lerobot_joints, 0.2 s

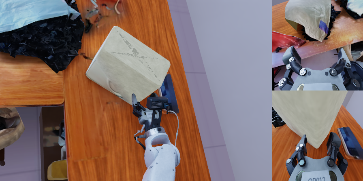R joints -104 -43 111 -57 -56 -36 -13, 430 -624 84, 98 2 -21, 2 -100 0, 70. L joints 100 -72 -110 -118 57 -24 -62, 454 352 222, 79 -20 -58, -27 -96 -4, 126. Camera 152 -203 869, 32 -43 -84, -16 -90 40
{"right_j1.pos": -104.3, "right_j2.pos": -43.2, "right_j3.pos": 110.8, "right_j4.pos": -57.5, "right_j5.pos": -56.3, "right_j6.pos": -36.2, "right_j7.pos": -13.0, "right_grip.pos": 56, "left_j1.pos": 99.7, "left_j2.pos": -71.5, "left_j3.pos": -110.1, "left_j4.pos": -118.4, "left_j5.pos": 56.7, "left_j6.pos": -23.6, "left_j7.pos": -61.7, "left_grip.pos": 100}

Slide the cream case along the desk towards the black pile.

{"right_j1.pos": -99.8, "right_j2.pos": -43.7, "right_j3.pos": 109.8, "right_j4.pos": -54.8, "right_j5.pos": -56.2, "right_j6.pos": -32.9, "right_j7.pos": -11.5, "right_grip.pos": 54, "left_j1.pos": 99.7, "left_j2.pos": -71.5, "left_j3.pos": -110.1, "left_j4.pos": -118.4, "left_j5.pos": 56.7, "left_j6.pos": -23.6, "left_j7.pos": -61.7, "left_grip.pos": 100}
